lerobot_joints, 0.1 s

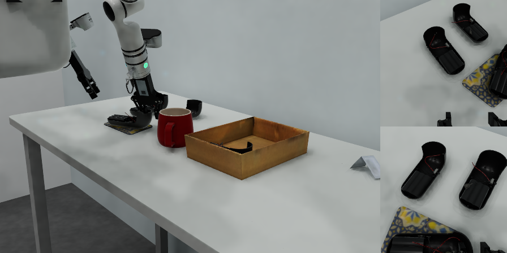R joints 88 127 -153 -38 57 45 57, 400 112 50, 39 20 -90, 47 -88 0, 26. L joints -11 -63 127 88 -85 -36 28, 347 328 85, 37 -28 -89, -60 -80 0, 62. Camera -302 -812 362, 65 71 -29, 74 -68 0
{"right_j1.pos": 87.8, "right_j2.pos": 126.6, "right_j3.pos": -152.9, "right_j4.pos": -37.9, "right_j5.pos": 57.4, "right_j6.pos": 45.3, "right_j7.pos": 56.7, "right_grip.pos": 42, "left_j1.pos": -11.0, "left_j2.pos": -63.2, "left_j3.pos": 127.1, "left_j4.pos": 87.7, "left_j5.pos": -84.7, "left_j6.pos": -36.4, "left_j7.pos": 28.3, "left_grip.pos": 99}

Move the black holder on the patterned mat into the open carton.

{"right_j1.pos": 87.9, "right_j2.pos": 127.5, "right_j3.pos": -152.7, "right_j4.pos": -36.5, "right_j5.pos": 57.9, "right_j6.pos": 44.7, "right_j7.pos": 55.8, "right_grip.pos": 42, "left_j1.pos": -11.0, "left_j2.pos": -63.2, "left_j3.pos": 127.1, "left_j4.pos": 87.7, "left_j5.pos": -84.7, "left_j6.pos": -36.4, "left_j7.pos": 28.3, "left_grip.pos": 100}
